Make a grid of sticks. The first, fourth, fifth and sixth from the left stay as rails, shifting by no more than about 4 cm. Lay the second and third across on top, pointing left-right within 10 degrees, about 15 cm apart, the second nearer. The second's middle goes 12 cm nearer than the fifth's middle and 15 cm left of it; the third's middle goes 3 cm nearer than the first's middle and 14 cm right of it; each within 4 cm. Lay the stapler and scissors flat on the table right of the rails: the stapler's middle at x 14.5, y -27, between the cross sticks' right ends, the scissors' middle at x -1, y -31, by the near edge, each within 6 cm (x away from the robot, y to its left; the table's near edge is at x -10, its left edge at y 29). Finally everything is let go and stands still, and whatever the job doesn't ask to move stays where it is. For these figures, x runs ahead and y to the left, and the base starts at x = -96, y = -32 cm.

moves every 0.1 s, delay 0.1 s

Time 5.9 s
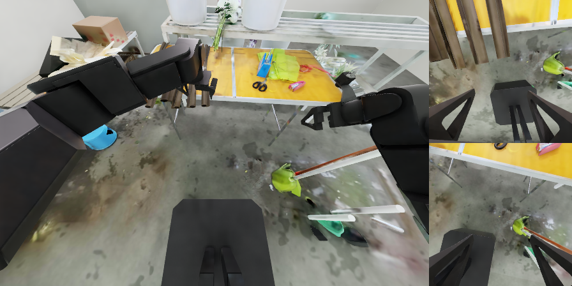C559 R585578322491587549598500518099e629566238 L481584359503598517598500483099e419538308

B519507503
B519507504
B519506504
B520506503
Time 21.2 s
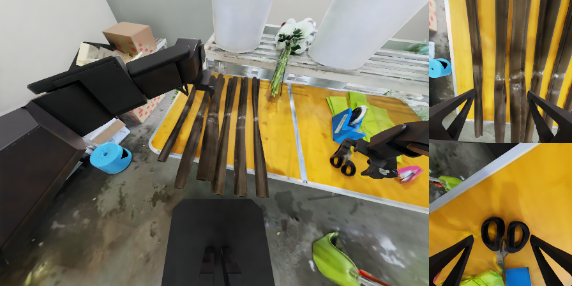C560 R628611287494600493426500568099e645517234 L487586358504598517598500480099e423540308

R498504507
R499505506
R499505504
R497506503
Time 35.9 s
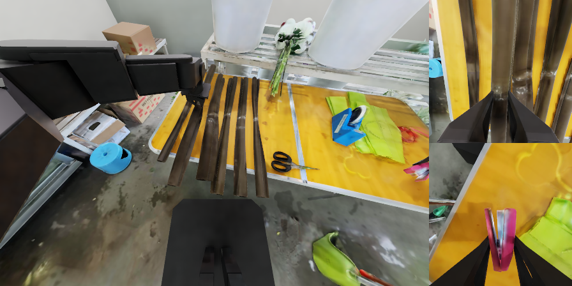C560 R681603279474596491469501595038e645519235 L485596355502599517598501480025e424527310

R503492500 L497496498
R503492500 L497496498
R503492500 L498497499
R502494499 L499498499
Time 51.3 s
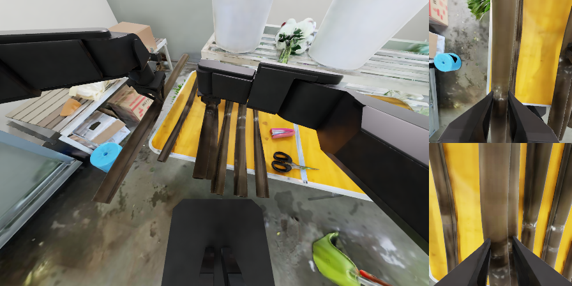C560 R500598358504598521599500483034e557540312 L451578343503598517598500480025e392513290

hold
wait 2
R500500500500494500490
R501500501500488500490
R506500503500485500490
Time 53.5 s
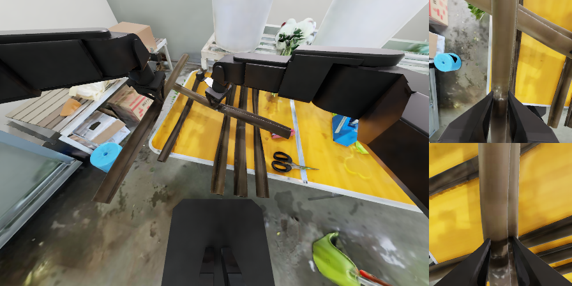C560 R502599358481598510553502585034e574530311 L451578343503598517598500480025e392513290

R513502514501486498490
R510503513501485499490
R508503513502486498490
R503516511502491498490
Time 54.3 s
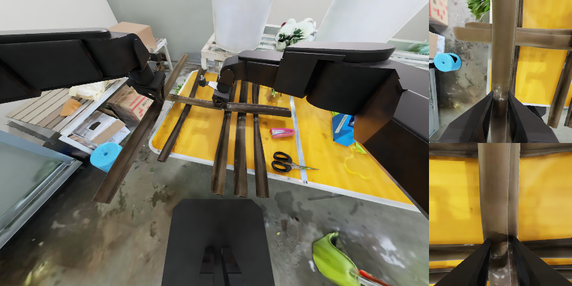C560 R506605363478598505523500597034e569529312 L451578343503598517598500480025e392513290

R500512499
R498506500500500499534
R498506500500500499534
R498506500500500499529
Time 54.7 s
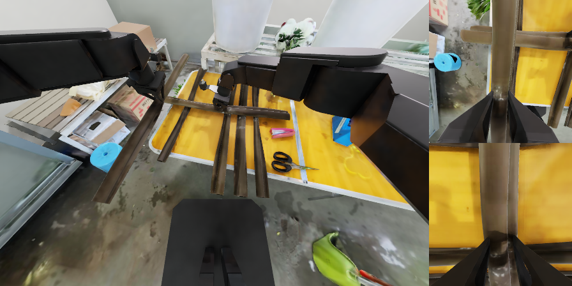C560 R507608363479598504523501597047e568531312 L451578343503598517598500480025e392513290

R499506500500500499509
R498506498
R500505499
R500503499
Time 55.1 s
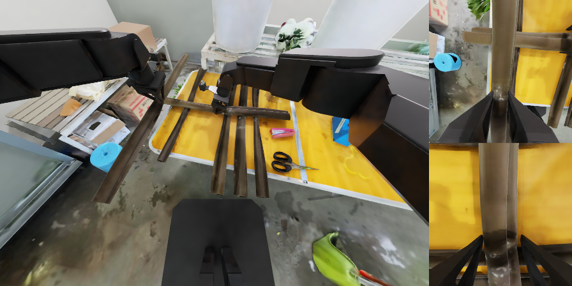C560 R506609363480598504523501597065e568532312 L451578343503598517598500480025e392513290

R502486500
R504471499
R508452498501501503500e530484497
R516437502503502504500e540477495
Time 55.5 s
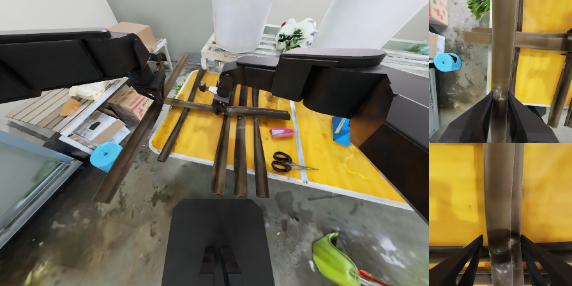C560 R507606361483598503523502597065e570531312 L451578343503598517598500480025e392513290

R523435499502503506500
R527440495502503505500
R528442493503503506500
R529443492503503505500
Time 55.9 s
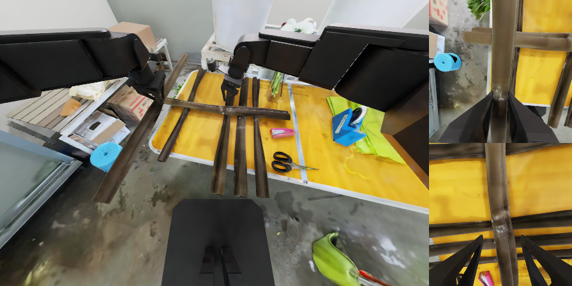C560 R516588361479598505529502596065e583524310 L451578343503598517598500480025e392513290

R529442492503503505500
R528441492503503505500
R529441492503503505500e533464479
R530442493504503504500e531462478
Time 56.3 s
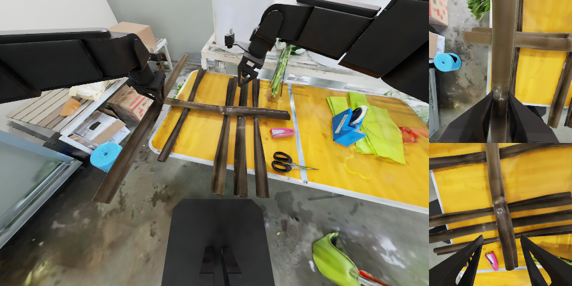C560 R529567357473596507536503593065e599514302 L451578343503598517598500480025e392513290

R522463495504502500500
R507487495
R498500493
R498500494
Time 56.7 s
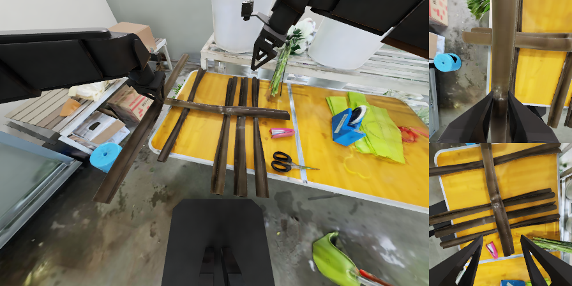C560 R536554358472595513539499592065e606506298 L451578343503598517598500480025e392513290

R499500495
R499500495
R499500496
R499499497
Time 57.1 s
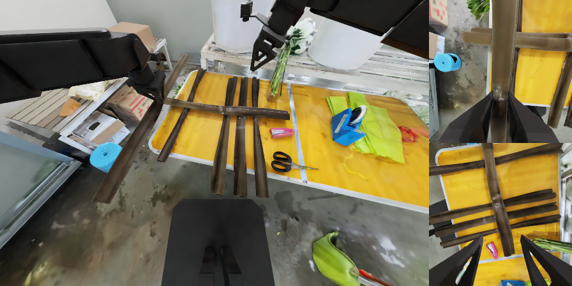C560 R535554357472595512538499592065e606506298 L451578343503598517598500480025e392513290

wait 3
R502499501
R502499501
R502499501
hold
hold
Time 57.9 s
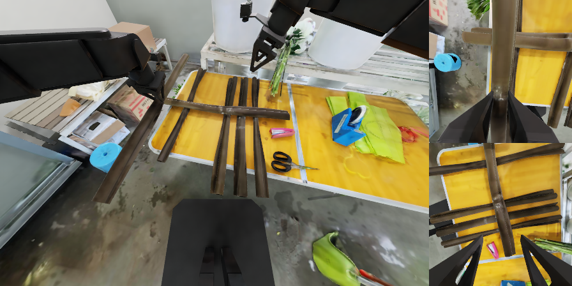C560 R535554356472595512538500593065e606506297 L451578343503598517598500480025e392513290

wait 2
L507502498500507500490
L513504496500513500490
L517507495500516501490
L521508493500519501490
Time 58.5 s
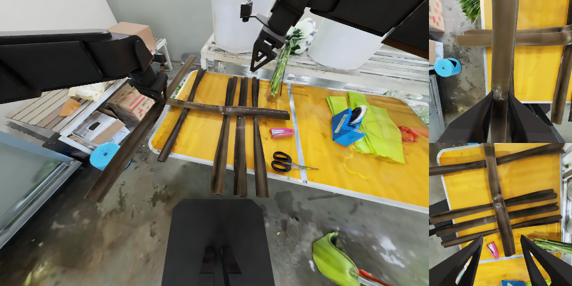C560 R535554356472595512538500593065e606506297 L454579343506598517595500469025e392513291

L523509492499520500490
L526509492499521500490
L527510494500521500490
L526511494500520501490
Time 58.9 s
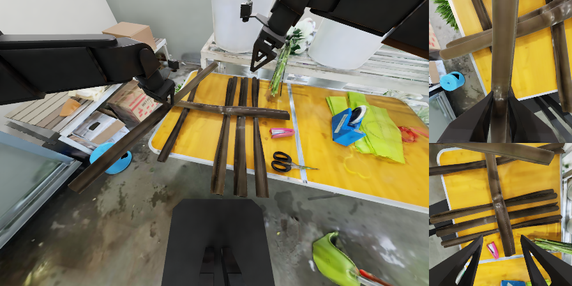C560 R535554356472595512538500593065e606506297 L461581339510598514582500443025e393513292

L524511494500520501490
L524512495499520500490
L522512497499518501490
L522513498499518501490
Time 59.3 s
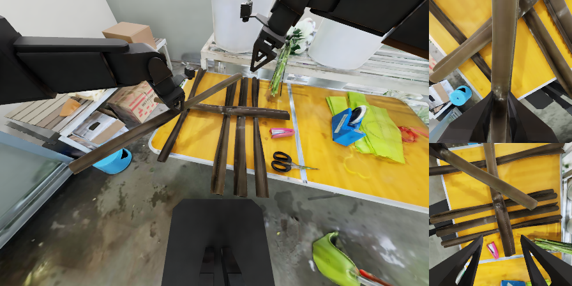C560 R535554356472595512538500593065e606506297 L469583336514598511563500423025e396514294

L524513496499519501490
L522514497500518501490
L522514497499518500490
L522514496499518501490
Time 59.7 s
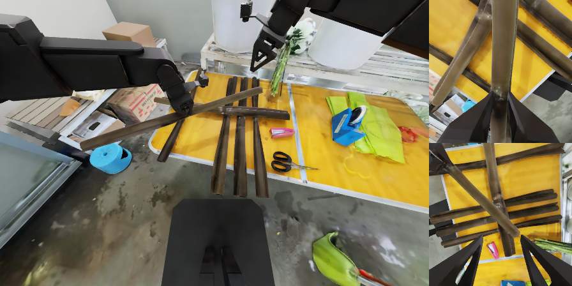C560 R535554356472595512538500593065e606506297 L478586333517598507535500407025e402514299

L522514498500518501490
L524514496499519500490
L523514497499518501490
L523514497499518501490
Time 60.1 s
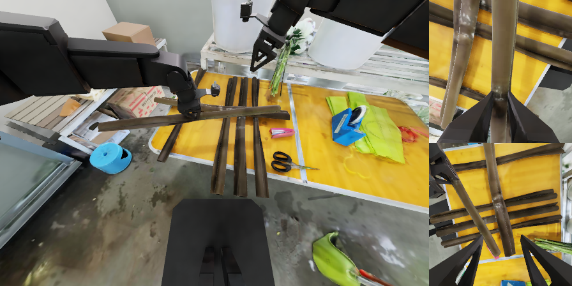C560 R535554356472595512538500593065e606506297 L486589331518598502507501400025e409515304

L523518496499518501490
L523522496499518501490
L515533498499510501490e520526509
L508540501e513532505
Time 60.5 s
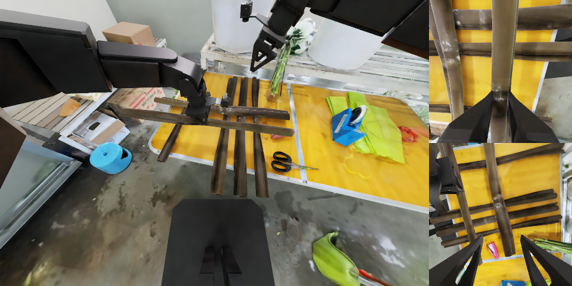C560 R535554356472595512538500593065e606506297 L493595329517599498481501402025e417518308

L504533499
L505523501
L507519502
L506516499
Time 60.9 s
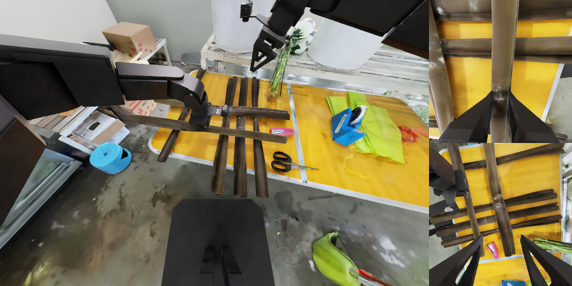C560 R535554356472595512538500593065e606506297 L493605329517599498481501402025e419525309

L505511498
L505505500500501500534
L505504500500501500534
L505504500499501501528
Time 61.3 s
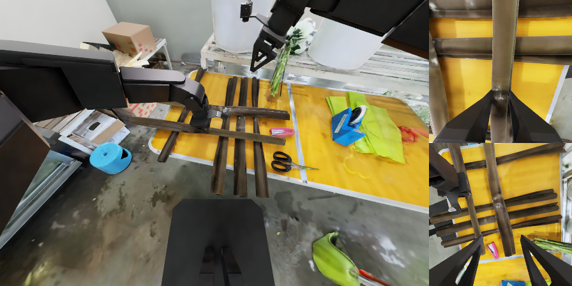C560 R535554356472595512538500593065e606506297 L494608329517599497481501402040e420527309

L505504500499501500508
L504504500
L500504498
L500503499
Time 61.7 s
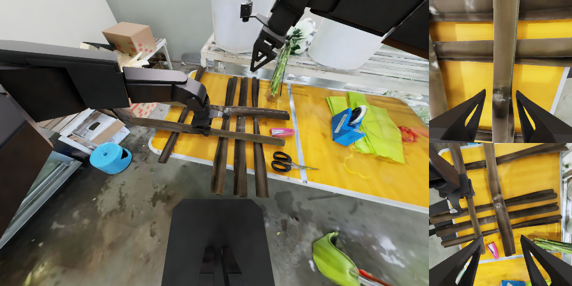C560 R535554356472595512538500593065e606506297 L495608329517598497480500402057e421527309

L498489500
L497476501
L495459502
L494448504
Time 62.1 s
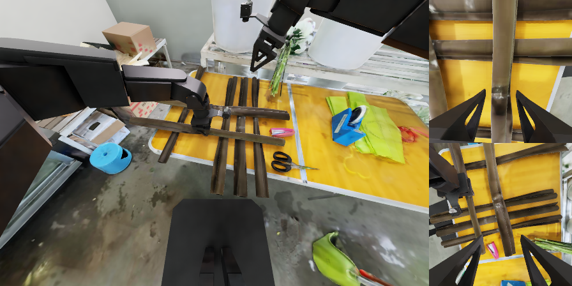C560 R535554356472595512538500593065e606506297 L494607328516599495481498402057e421526309

L491444504
L491444503e481474490
L494464501e485486492
L498484499502500498500
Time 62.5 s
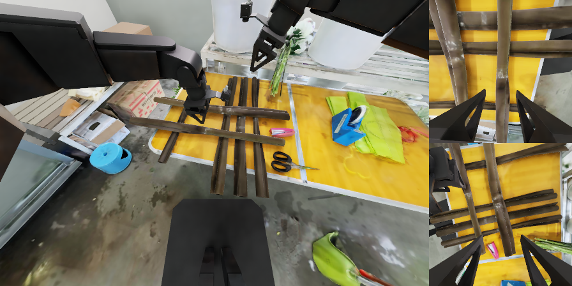C560 R535554356472595512538500593065e606506297 L492586330515599496480499402057e417515308

L497495497
L497496497
L497496498
L497496498
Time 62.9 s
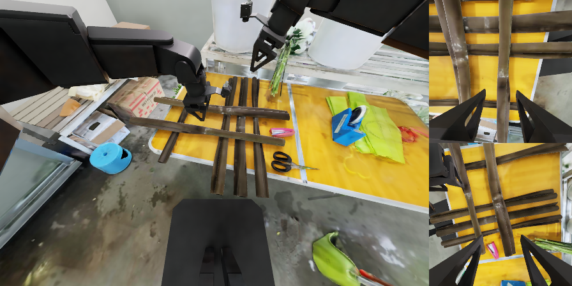C560 R535554356472595512538500593065e606506297 L492585330516599496480500402057e416514307

L497496499
L498497500
L499497500
hold
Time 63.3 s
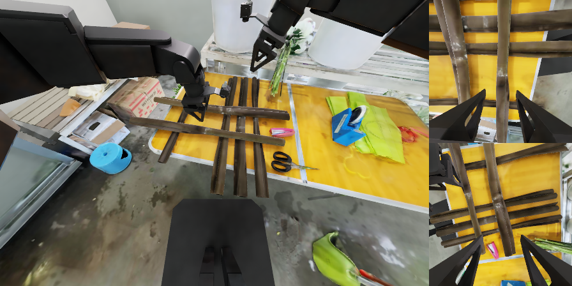C560 R535554356472595512538500593065e606506297 L491584329516599496480500402057e415514307

hold
hold
hold
hold
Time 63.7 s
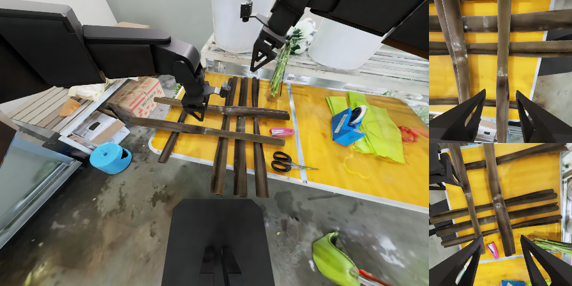C560 R535554356472595512538500593065e606506297 L491584330516599497480500402057e414514307

hold
hold
hold
hold
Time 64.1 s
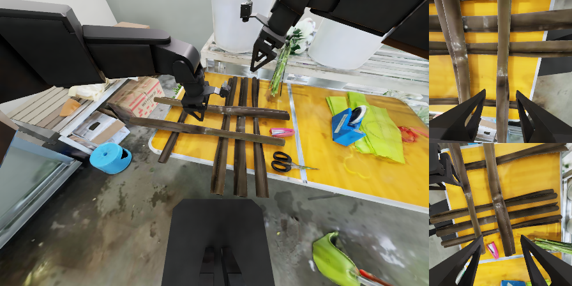C560 R535554356472595512538500593065e606506297 L491584330516599497480500402057e414514307

hold
hold
hold
hold
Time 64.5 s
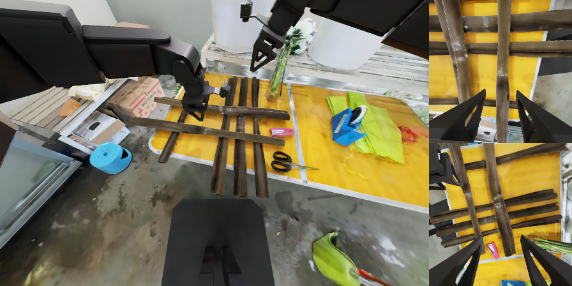C560 R535554356472595512538500593065e606506297 L491584330516599497480500402057e414514307

done
